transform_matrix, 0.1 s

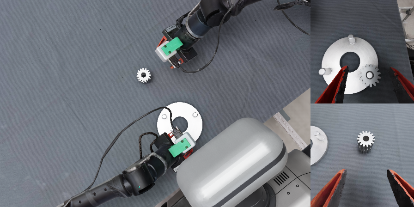R 410 -96 91, 2 65 -76, 100 -1 1, 58. L 189 21 65, -2 -66 -75, -100 3 0, 62. Camera 265 63 1344, 5 -4 -100, -62 -79 0
right matrix: 0.003 1.000 0.018 0.410 0.761 -0.014 0.648 -0.096 0.648 0.011 -0.761 0.091; gripper: 0.058
left matrix: -0.023 -1.000 -0.019 0.189 -0.753 0.030 -0.657 0.021 0.657 -0.001 -0.753 0.065; gripper: 0.062

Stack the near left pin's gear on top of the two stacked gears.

right matrix: 0.004 1.000 0.018 0.410 0.761 -0.014 0.648 -0.096 0.648 0.011 -0.761 0.091
left matrix: -0.022 -1.000 -0.013 0.188 -0.760 0.025 -0.649 0.025 0.650 -0.005 -0.760 0.058; gripper: 0.063
